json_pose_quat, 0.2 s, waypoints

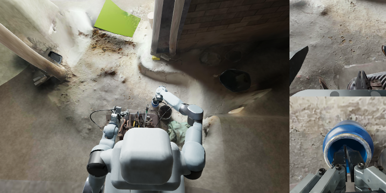R 516 -77 56, 4 12 -99, -33 -93 -13, 5. L 411 214 231, 79 -11 -60, -15 -99 -1, 101. Camera 27 7 1533, 35 1 -94, 4 -100 0
{"right": {"position": [0.516, -0.077, 0.056], "rotation": [0.063, -0.983, 0.170, -0.009], "gripper": 0.005}, "left": {"position": [0.411, 0.214, 0.231], "rotation": [0.028, 0.893, -0.067, 0.445], "gripper": 0.101}}

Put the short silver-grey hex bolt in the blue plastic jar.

{"right": {"position": [0.517, -0.077, 0.049], "rotation": [0.061, -0.984, 0.170, -0.010], "gripper": 0.000}}
